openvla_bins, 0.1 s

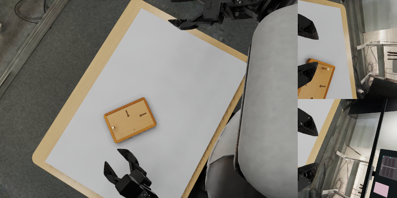R 73 -282 846, -87 -11 47, 14 -99 3, 60. L -120 195 888, -58 -47 67, 70 -71 11, 51. Camera 1025, 0 -19 -98

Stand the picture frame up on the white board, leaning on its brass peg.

130 133 130 134 123 124 167 131 120 135 128 130 131 139
